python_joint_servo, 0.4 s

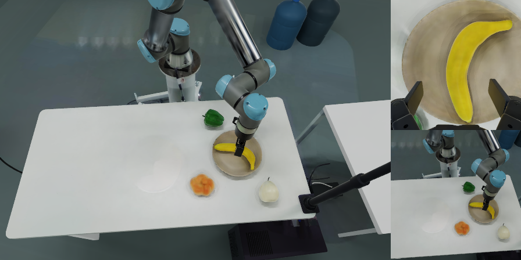R joints 142 -115 -99 -56 89 145, 397 -474 63, 0 0 -100, -5 -100 0, 88. Camera 297 -934 970, -10 47 -88, 97 23 2
arm.servo_j([2.480, -2.009, -1.733, -0.972, 1.557, 2.533])
arm.gripper.move(0.088)

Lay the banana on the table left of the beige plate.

arm.servo_j([2.479, -2.039, -1.752, -0.922, 1.558, 2.532])
arm.gripper.move(0.072)
